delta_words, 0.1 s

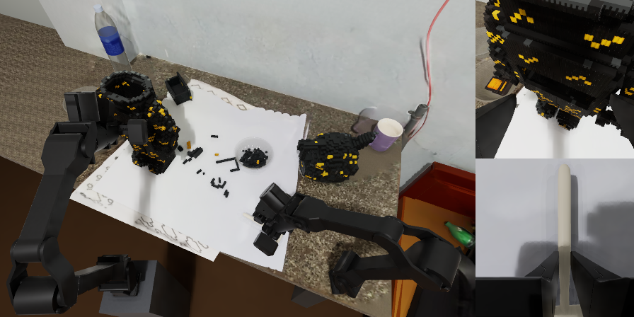R 101 826 295, -31 93 19, 52 0 86, 8. L -321 571 485, -2 64 77, 100 1 1, 86. Camera 861, 1 83 56, 100 -1 0

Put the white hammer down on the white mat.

R down 4 tipaway 0 close 7 L right 0 tipaway 0
